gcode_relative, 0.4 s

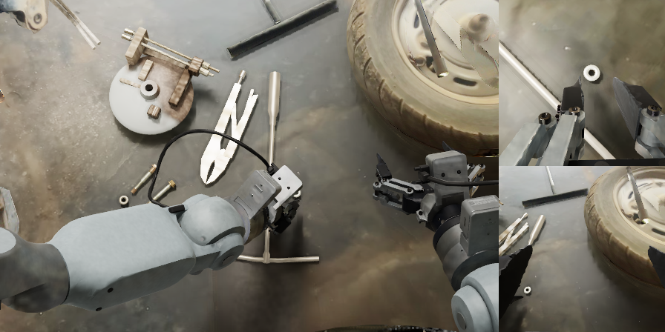R 423 -208 272, 80 13 -58, 14 -99 -3, 92. L 419 -52 33, 35 -44 -83, -77 -64 1, 26. Camera 125 31 1234, 28 -1 -96, -4 -100 0

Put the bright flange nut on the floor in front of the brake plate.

T2 G91 G1 X5.7 Y-5.4 Z-11.3 A0.0 B0.0 C0.0 S26.6
